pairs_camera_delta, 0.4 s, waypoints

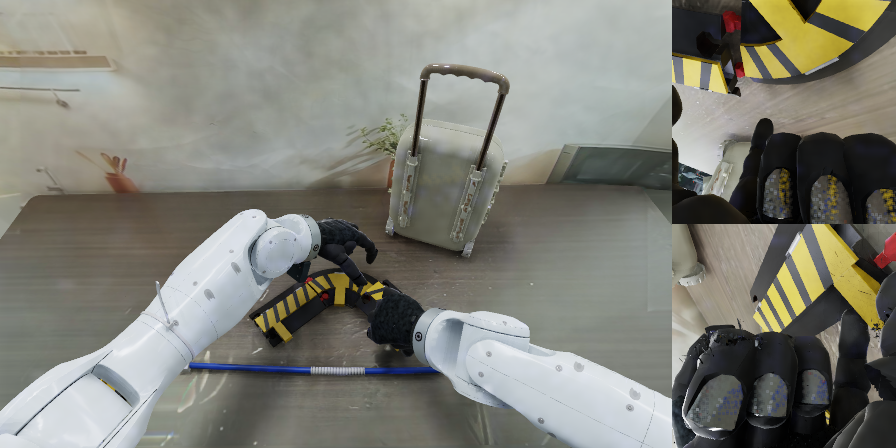R 108 211 695, 8 72 69, 62 51 -60, 12, tips 17 -149 194, 13 -163 184, 3 -134 103, 12 -132 88, 23 -131 82. L 39 95 765, 44 85 30, 29 -45 85, 63, tips -56 123 191, -48 197 187, -32 128 99, -19 132 92, -5 139 85. Camera 700, -2 -67 -74

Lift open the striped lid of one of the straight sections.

R: position x=-2 y=+6 z=+8 rotation rx=+0.0 ry=-0.1 rz=-0.1 grip=-12 thumb thumb_x=-1 thumb_y=-1 thumb_z=+0 index index_x=+0 index_y=-1 index_z=+1 | L: position x=+0 y=+0 z=+1 rotation rx=+0.0 ry=+0.0 rz=+0.0 grip=+2 thumb thumb_x=+1 thumb_y=+0 thumb_z=+0 index index_x=+1 index_y=-1 index_z=+0
